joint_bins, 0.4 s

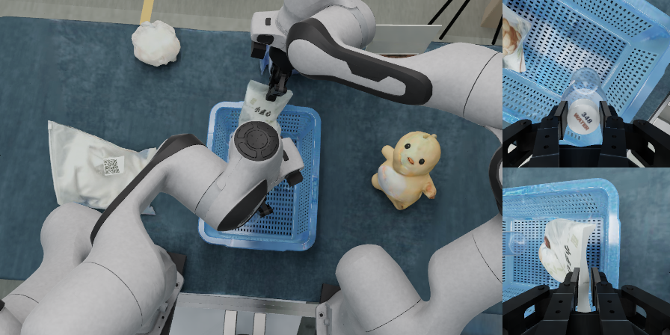R joints 132 -52 -94 -118 -34 108 -86, 430 36 212, -33 16 -93, 94 15 -30, 11. L joints -19 -45 -34 -169 -29 124 -18, 193 32 206, -2 1 -100, -81 -59 0, 31. Camera -67 -15 1288, 28 5 -96, 20 -98 0

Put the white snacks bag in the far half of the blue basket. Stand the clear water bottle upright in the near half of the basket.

127 116 123 126 118 136 128 33 130 133 123 126 123 135 130 1
